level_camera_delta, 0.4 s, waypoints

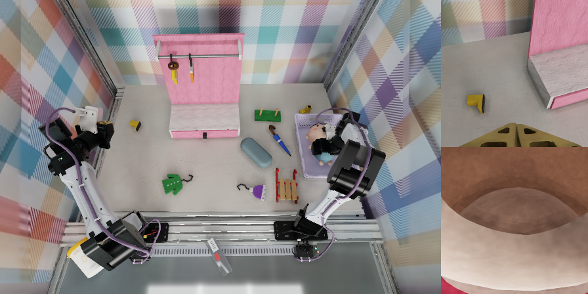R 450 891 481, 1 98 18, 100 0 -2, 76. L -379 641 455, 23 42 88, 97 -1 -25, 0. Camera 954, 0 87 50, 100 1 0

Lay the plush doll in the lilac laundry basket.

R501511503502500500459 L500500500500500500500
